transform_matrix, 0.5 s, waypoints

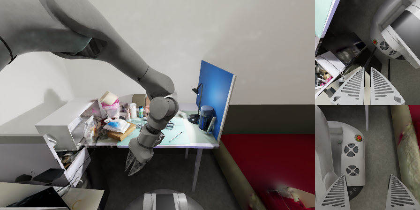R -101 -300 -187, 34 0 -94, 0 -100 0, 119. L 125 153 78, -3 45 -89, -69 -65 -30, 15. Base. Camera -239 24 574, 89 1 -45, 0 -100 -2
right matrix: 0.941 -0.004 0.339 -0.101 -0.005 -1.000 0.001 -0.300 0.339 -0.003 -0.941 -0.187; gripper: 0.119
left matrix: 0.719 -0.695 -0.027 0.125 -0.614 -0.652 0.446 0.153 -0.327 -0.304 -0.895 0.078; gripper: 0.015
base: 0.000 0.000 0.000

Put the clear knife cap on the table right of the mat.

right matrix: 0.941 -0.004 0.339 -0.101 -0.005 -1.000 0.002 -0.300 0.339 -0.004 -0.941 -0.186
left matrix: 0.718 -0.696 -0.027 0.125 -0.614 -0.651 0.447 0.153 -0.328 -0.304 -0.894 0.078
base: 0.025 0.002 -0.001
